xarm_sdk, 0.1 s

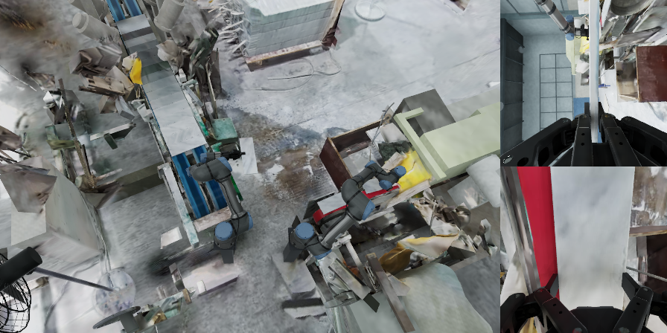R 411 -921 369, 12 3 -99, 95 28 13, 88. L 591 137 501, 12 -99 0, 1 1 -100, 10. Camera -584 147 2627, 45 -2 -89, -1 -100 2
right.set_servo_cartesian([410.8, -921.5, 368.5, 172.8, 0.6, 106.5])
right.set_gripper_position(850)
left.set_servo_cartesian([591.1, 137.4, 501.5, -90.3, 0.5, -173.3])
left.set_gripper_position(102)

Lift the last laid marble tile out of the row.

right.set_servo_cartesian([416.8, -919.7, 371.6, 172.2, 0.7, 106.1])
left.set_servo_cartesian([537.1, 114.6, 500.7, -89.9, 0.0, -196.4])
left.set_gripper_position(0)
